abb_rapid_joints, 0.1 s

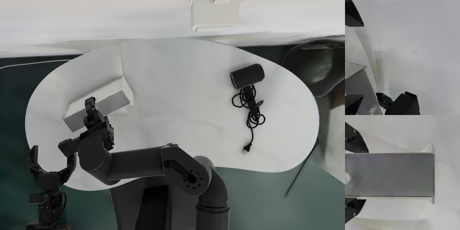R joints -86 -10 102 -101 -32 67 26, 459 96 112, 30 18 -94, 89 31 34, 70. L joints 46 15 7 -148 12 22 0, 374 235 207, 96 -12 -25, -13 -99 -4, 108. Camera 570 -206 1166, -16 3 -99, -12 -99 -1
T_ROB_R: MoveAbsJ [-86.4,-10.2,101.7,-101.0,-32.2,66.9,26.4], vmax, fine, tool0;
T_ROB_R: g_MoveTo 70.3;
T_ROB_L: MoveAbsJ [46.1,14.8,6.7,-148.4,12.0,22.5,0.4], vmax, fine, tool0;
T_ROB_L: g_MoveTo 108.0;

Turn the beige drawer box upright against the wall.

T_ROB_R: MoveAbsJ [-87.2,-10.2,101.2,-101.9,-33.2,67.8,27.2], vmax, fine, tool0;
T_ROB_R: g_MoveTo 28.6;
